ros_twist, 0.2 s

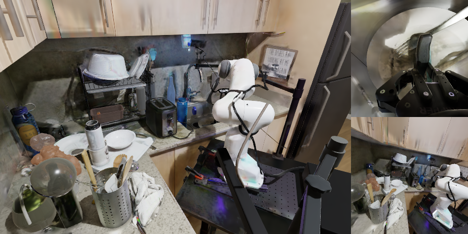R 252 -631 36, 9 -1 -100, -65 76 -7, 28. Camera -67 775 818, 40 -79 -46, -89 -45 0

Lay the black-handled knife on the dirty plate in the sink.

twist: {linear: {x: 0.001, y: 0.002, z: -0.001}, angular: {x: 0.00, y: 0.00, z: 0.00}}
gripper: {position: 0.005}
